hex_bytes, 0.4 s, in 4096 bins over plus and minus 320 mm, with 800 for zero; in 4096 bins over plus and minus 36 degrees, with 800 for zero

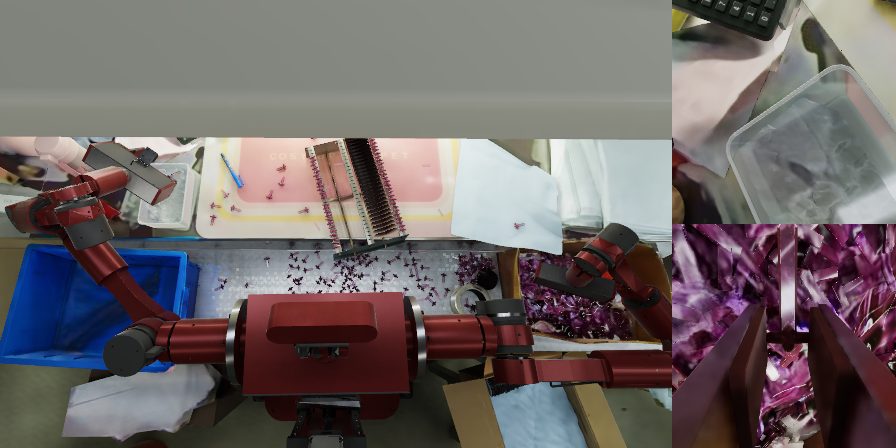R 633 951 87, 39 92 -10, 84 -39 -36, 16. L -439 757 375, 1 81 58, 80 34 -49, 92. Base. Camera 1036, 0 96 28, 100 0 0

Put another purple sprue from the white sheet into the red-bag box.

8028087FA7E88098019C680080080080080080000A800800800
